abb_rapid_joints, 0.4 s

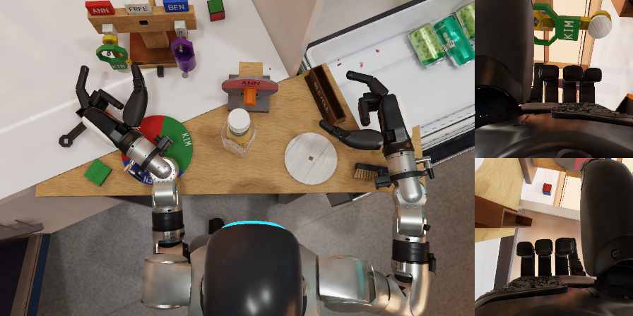R joints 12 -45 -20 -19 37 8 13, 331 -182 144, 47 83 31, 86 -50 5, 99, tips -67 41 191, -70 157 197, -56 85 122, -74 95 116, -93 101 109. L joints -9 8 7 -12 -4 2 48, 386 281 147, 89 3 45, 4 -100 0, 84, tips -25 -43 201, -26 -146 207, -29 -83 134, -49 -87 131, -70 -93 128. Camera 81 27 878, 18 0 -98, -1 -100 0
T_ROB_R: MoveAbsJ [12.1,-45.5,-19.7,-19.2,36.7,8.0,12.6], vmax, fine, tool0;
T_ROB_R: g_MoveTo 99.0;
T_ROB_R: Set_thumb [-67.0,41.4,191.1];
T_ROB_R: Set_index [-69.6,157.5,197.4];
T_ROB_R: Set_middle [-55.8,85.2,121.9];
T_ROB_R: Set_ring [-74.2,94.6,116.5];
T_ROB_R: Set_little [-92.6,101.3,108.6];
T_ROB_L: MoveAbsJ [-9.3,7.8,6.9,-12.0,-3.6,2.3,48.3], vmax, fine, tool0;
T_ROB_L: g_MoveTo 83.5;
T_ROB_L: Set_thumb [-24.8,-42.8,200.7];
T_ROB_L: Set_index [-26.2,-145.7,207.1];
T_ROB_L: Set_middle [-29.1,-83.2,134.3];
T_ROB_L: Set_ring [-49.1,-87.5,130.7];
T_ROB_L: Set_little [-70.0,-93.0,128.3];

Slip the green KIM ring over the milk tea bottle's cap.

T_ROB_L: MoveAbsJ [-14.6,7.7,6.6,-5.8,-2.7,1.5,49.2], vmax, fine, tool0;
T_ROB_L: g_MoveTo 80.1;
T_ROB_L: Set_thumb [-24.8,-42.7,200.7];
